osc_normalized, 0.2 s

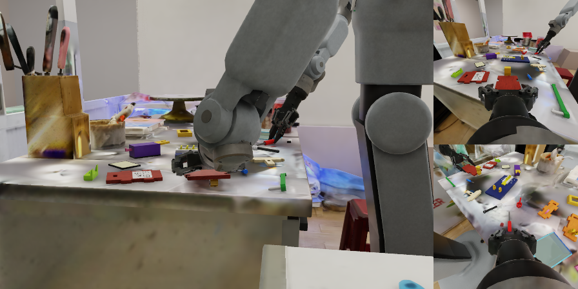R 299 -223 16, 40 41 -82, 70 -71 -2, 24. L 426 279 22, 30 -83 -47, -94 -34 1, 101. Camera 256 1110 236, 17 -97 -18, -99 -17 0

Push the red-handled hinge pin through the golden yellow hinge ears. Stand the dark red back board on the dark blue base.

[0.011, 0.006, -0.020, 0.000, 0.000, 0.000, 0.60, 0.005, -0.020, -0.014, 0.000, 0.000, 0.000, -0.92]
